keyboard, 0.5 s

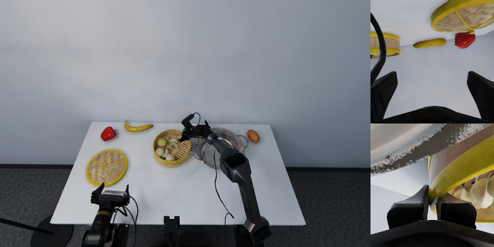R 10 902 628, -42 80 43, -71 1 -71, 8. L -294 809 275, -2 37 93, -99 -13 3, 100. Camera 951, 2 78 62, 100 -2 0

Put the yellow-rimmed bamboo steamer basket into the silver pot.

R> a19 r25 w2 x8
